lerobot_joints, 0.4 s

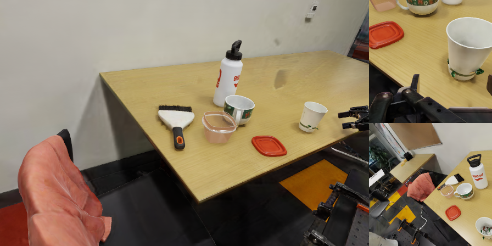R joints -85 47 5 -104 62 113 31, 287 -503 96, 81 32 -49, 35 -94 -3, 87. Camera 261 540 534, 49 -68 -54, -75 -64 12
{"j1.pos": -85.4, "j2.pos": 47.0, "j3.pos": 5.2, "j4.pos": -104.5, "j5.pos": 62.2, "j6.pos": 113.0, "j7.pos": 31.0, "grip.pos": 100}

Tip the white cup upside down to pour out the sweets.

{"j1.pos": -86.5, "j2.pos": 59.0, "j3.pos": 9.6, "j4.pos": -94.8, "j5.pos": 69.9, "j6.pos": 113.6, "j7.pos": 27.5, "grip.pos": 100}
